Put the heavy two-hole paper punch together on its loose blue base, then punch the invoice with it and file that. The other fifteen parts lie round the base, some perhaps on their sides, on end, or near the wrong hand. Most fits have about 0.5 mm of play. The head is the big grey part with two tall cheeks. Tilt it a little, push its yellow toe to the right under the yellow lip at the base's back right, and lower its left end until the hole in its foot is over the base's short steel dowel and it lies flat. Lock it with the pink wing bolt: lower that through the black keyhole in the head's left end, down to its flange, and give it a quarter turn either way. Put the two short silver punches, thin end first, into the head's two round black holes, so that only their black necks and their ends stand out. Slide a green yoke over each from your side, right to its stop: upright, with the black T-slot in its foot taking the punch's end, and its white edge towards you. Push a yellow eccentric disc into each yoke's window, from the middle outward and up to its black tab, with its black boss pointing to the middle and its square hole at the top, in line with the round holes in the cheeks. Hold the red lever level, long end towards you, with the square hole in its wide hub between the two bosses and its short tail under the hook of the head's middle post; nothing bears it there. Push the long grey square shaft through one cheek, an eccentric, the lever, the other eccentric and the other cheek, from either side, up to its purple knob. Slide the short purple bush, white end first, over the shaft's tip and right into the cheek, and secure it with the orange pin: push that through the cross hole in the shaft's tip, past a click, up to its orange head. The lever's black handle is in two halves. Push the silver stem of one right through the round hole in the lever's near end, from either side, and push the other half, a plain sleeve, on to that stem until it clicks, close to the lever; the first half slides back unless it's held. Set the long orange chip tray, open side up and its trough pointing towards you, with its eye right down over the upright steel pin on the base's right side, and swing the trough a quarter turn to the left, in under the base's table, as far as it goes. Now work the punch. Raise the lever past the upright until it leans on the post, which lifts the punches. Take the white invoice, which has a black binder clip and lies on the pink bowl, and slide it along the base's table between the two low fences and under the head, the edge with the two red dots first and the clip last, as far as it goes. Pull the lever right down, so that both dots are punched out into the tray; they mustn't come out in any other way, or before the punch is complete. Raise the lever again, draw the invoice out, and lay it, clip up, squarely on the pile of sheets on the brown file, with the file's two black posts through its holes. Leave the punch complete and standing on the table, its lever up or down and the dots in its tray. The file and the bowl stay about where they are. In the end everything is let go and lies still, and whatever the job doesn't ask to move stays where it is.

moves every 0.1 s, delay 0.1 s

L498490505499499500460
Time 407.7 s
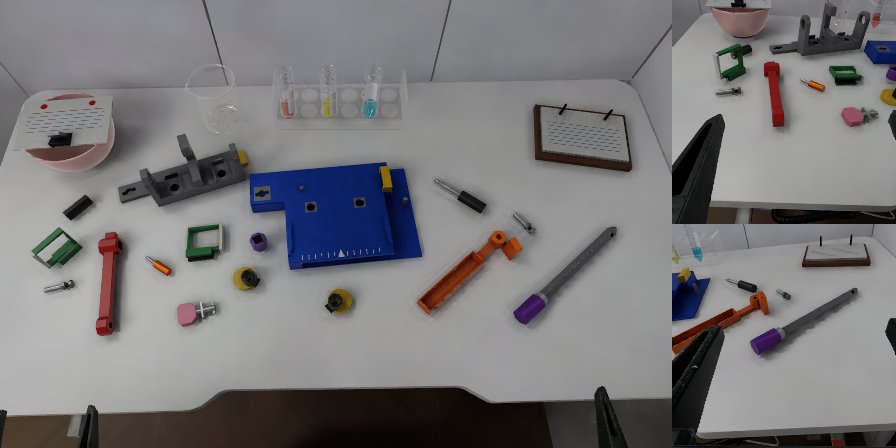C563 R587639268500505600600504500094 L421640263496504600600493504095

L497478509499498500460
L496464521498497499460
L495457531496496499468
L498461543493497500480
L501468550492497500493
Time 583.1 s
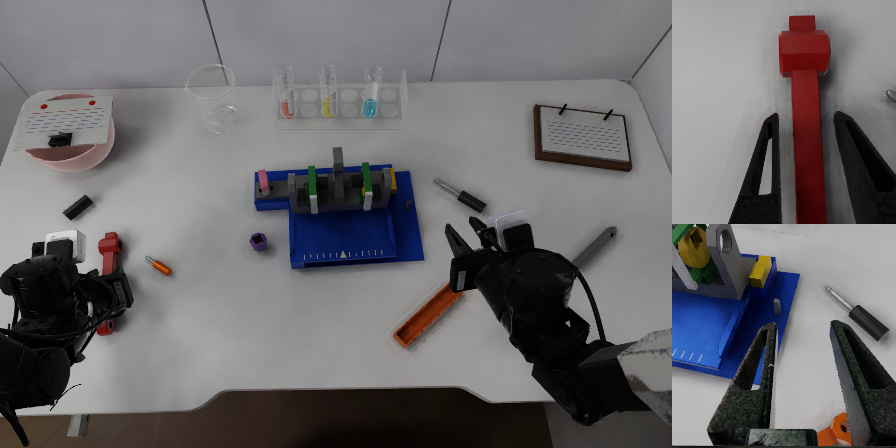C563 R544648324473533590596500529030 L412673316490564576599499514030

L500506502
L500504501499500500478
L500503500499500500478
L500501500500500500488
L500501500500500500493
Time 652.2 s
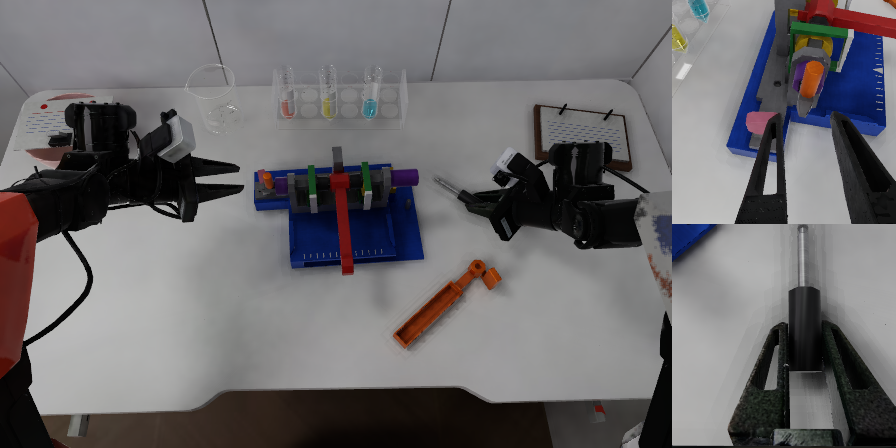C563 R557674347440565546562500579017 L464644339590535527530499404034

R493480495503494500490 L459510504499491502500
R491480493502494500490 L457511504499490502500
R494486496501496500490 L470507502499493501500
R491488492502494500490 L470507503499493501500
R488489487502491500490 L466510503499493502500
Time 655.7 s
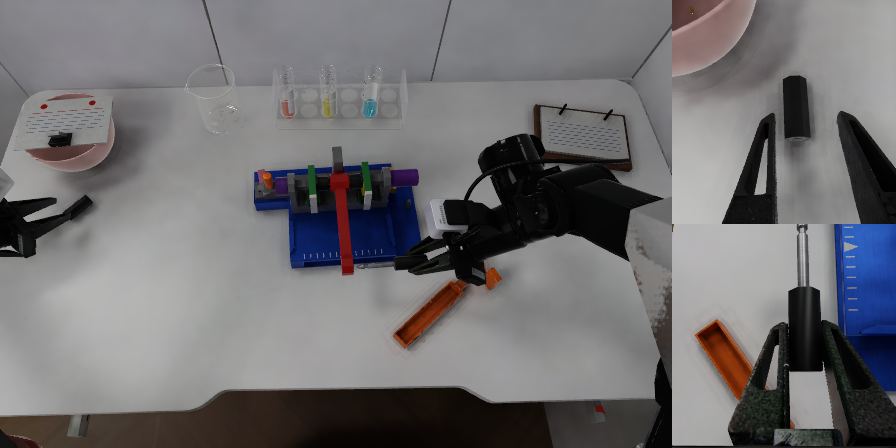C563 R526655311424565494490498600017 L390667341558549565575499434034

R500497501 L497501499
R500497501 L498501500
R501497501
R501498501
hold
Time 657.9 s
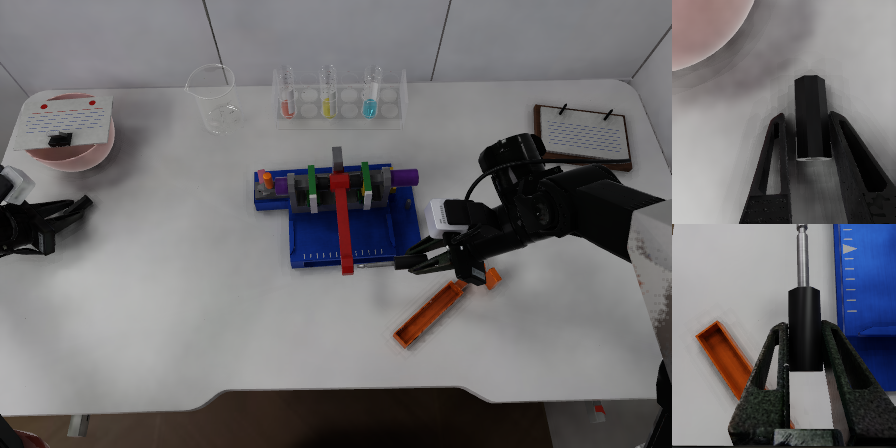C563 R526654311424565494490498600017 L392675345557549566576499435018

L504500501499501500492
L504501500499501499492
L503501500500500500492
hold
hold
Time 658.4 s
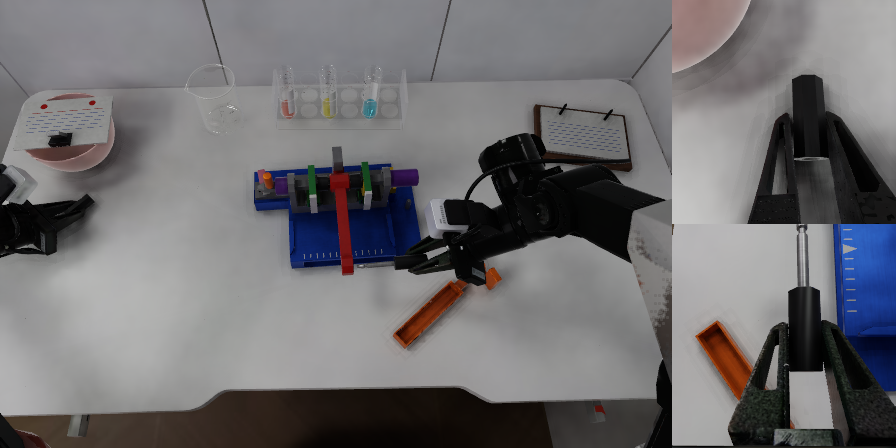C563 R526654311424565494490498600017 L393675345557549566576499435018

hold
hold
L500493500
L501487500
L512482495501503500490
L522477491503506501490
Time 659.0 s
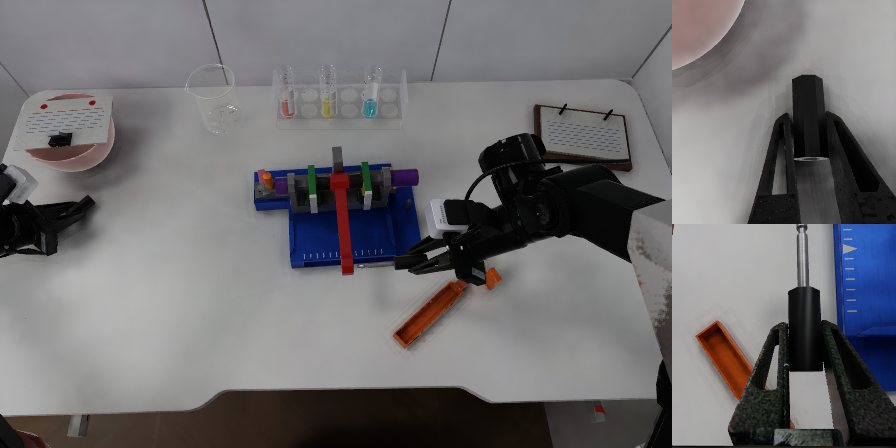C563 R526654311424565494490498600017 L394673344558550564576497435018

L532479487503509501490
L536483486503510501490
L535487487502509500490
L535488487502509500490
L536488486503510501490
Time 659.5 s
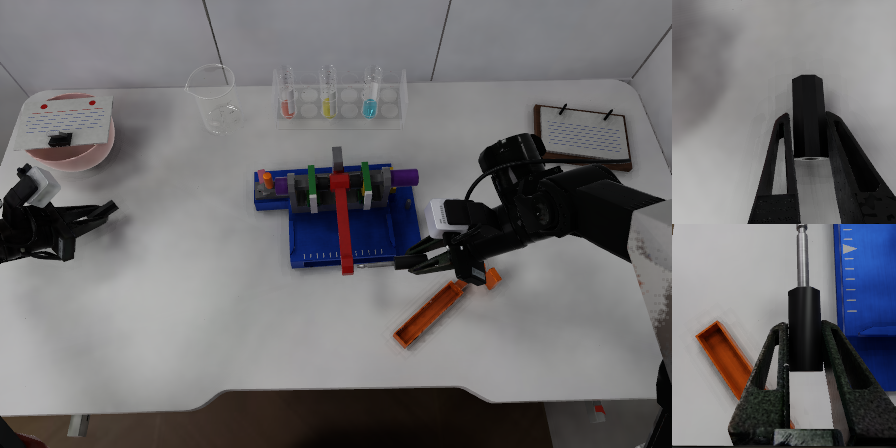C563 R526654311424565494491498600017 L409668338566550556566498425018

L535488486503509501490
L536488486502509500490
L537488486502510500490
L535488487503509501490
L535489486503509500490
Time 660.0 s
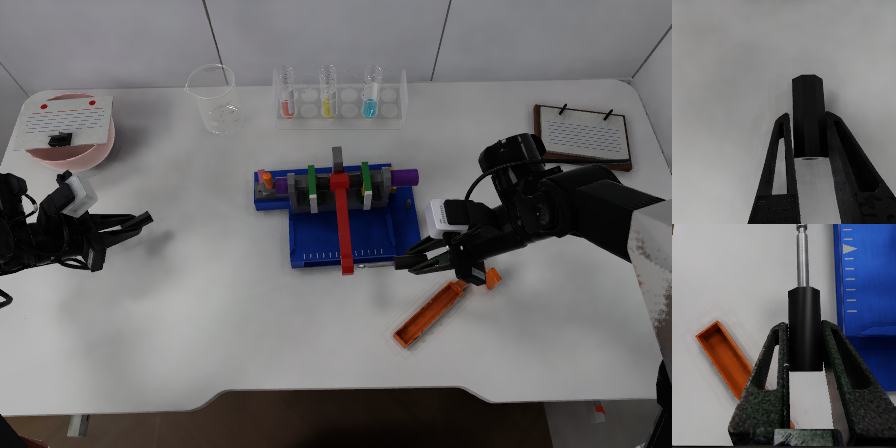C563 R526654311424565494490498600017 L426665331573550546555498416018

L537488485502510500490
L535489486502509500490
L536489486502509500490
L537490485502509500490
L536490485503510500490
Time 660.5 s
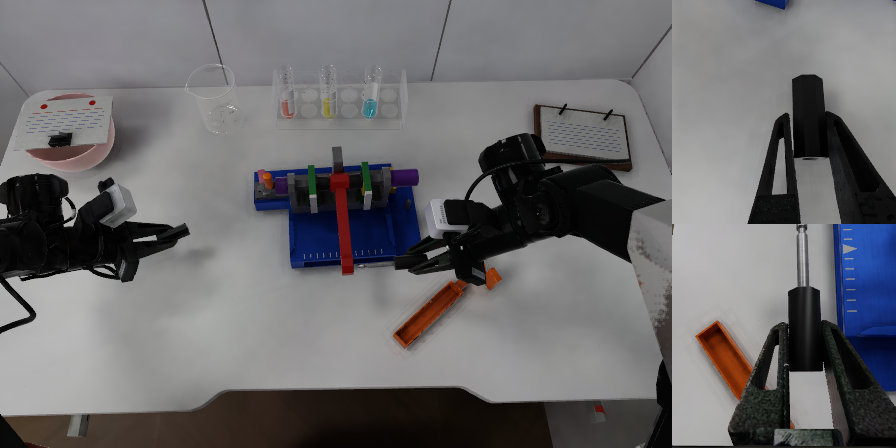C563 R526654311424565494491498600017 L442662325579550536543498410018

L536490485503510500490
L536490485502510500490
L536490485502509500490
L536490485502509500490
L537490483503510500490
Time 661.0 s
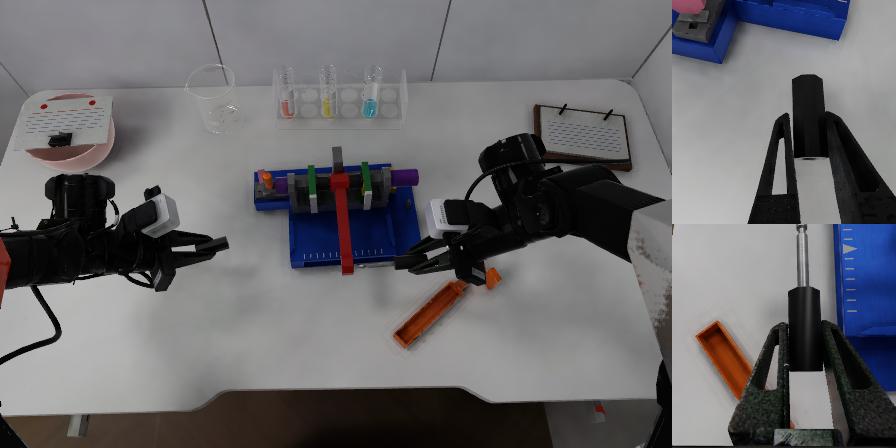C563 R526654311424565494491498600017 L458660319583550525530499405018

L536490484503510500490
L536490484502510500490
L536490485502510499490
L533491487502509499490
L523493491502506499490
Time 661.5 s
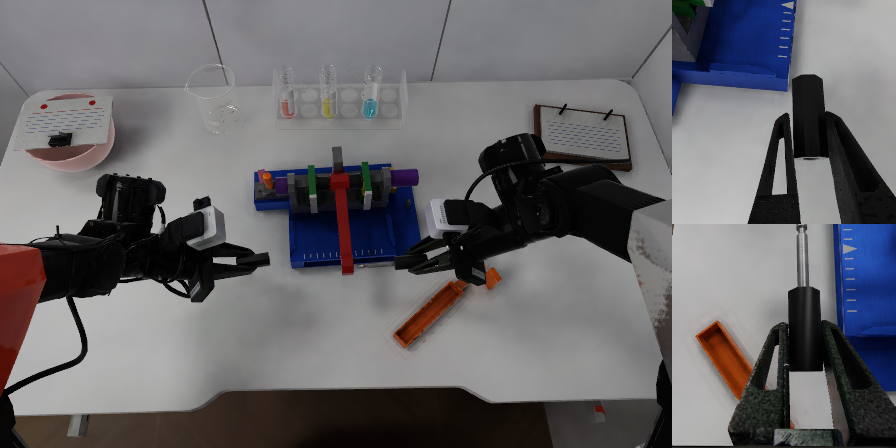C563 R526654311424565494491498600017 L474657312585550513516499401018

L519494494502505500490
L517495495502504500490
L517495496502503499490
L514496496501503499490
L511497497501503499490
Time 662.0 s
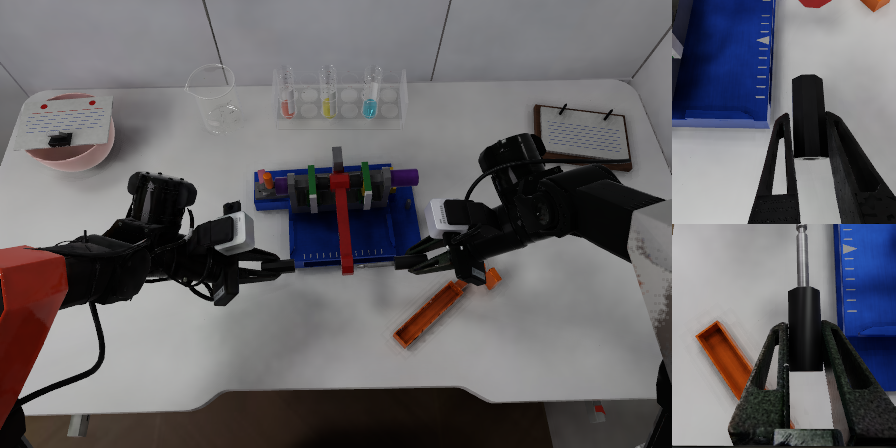C563 R526654311424565494491498600017 L481656310586550509510501401018

L509497498
L507497499
L508498500
L508498500
L508498500
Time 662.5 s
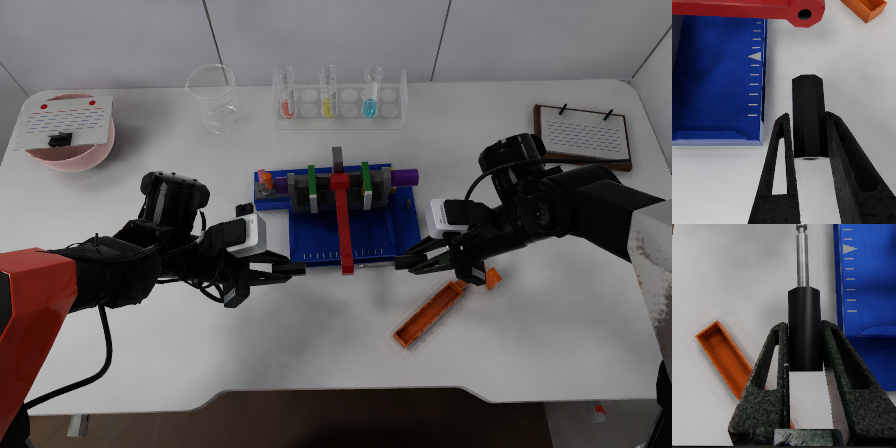C563 R526654311424565494491498600017 L485655309586550508509501400018

L505498500
L502499501
hold
L500499502
L500498502
L500498502
L500499501
hold
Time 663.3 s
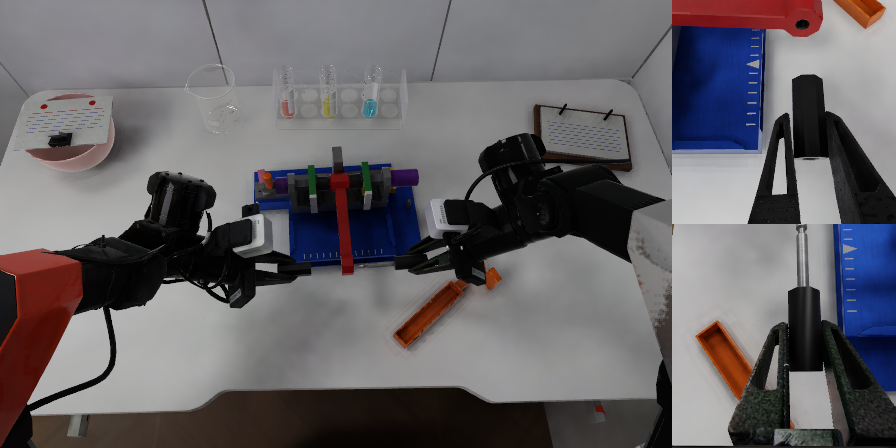C563 R526654311424565494491498600017 L486655309586550508509501400018

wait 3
R499501501
R498502503
R496502503500501499490
R495502503
R492501501
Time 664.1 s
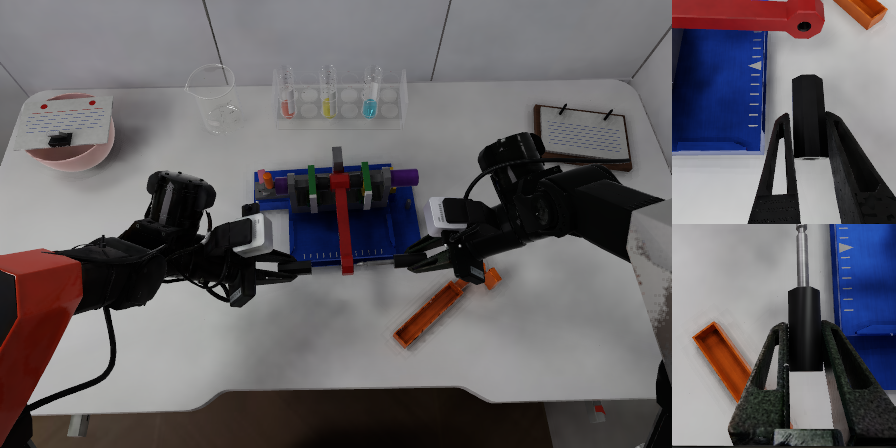C563 R525655312425566495492498600017 L486655309586550508509502400018

R492501500
R491501500
R491501500
R491501500
R492501500
